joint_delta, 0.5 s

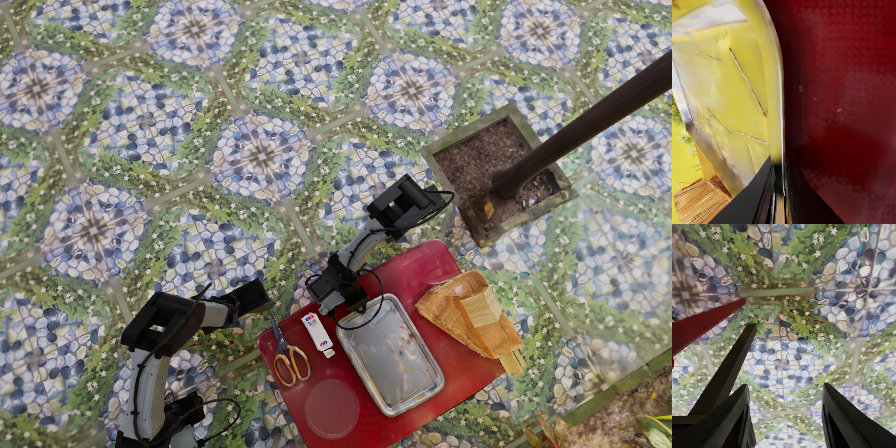R joints -42 88 65 -68 0 -40, 190 -484 116, -1 1 -100, -4 -100 -1, 49. L joints -76 109 53 -24 -44 15, 189 20 18, 70 4 -71, -71 -2 -70, 9. Camera 141 -37 1116, -19 10 -98, 47 88 0

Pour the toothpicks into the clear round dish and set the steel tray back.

R500500500500500500499 L501423560356500501491
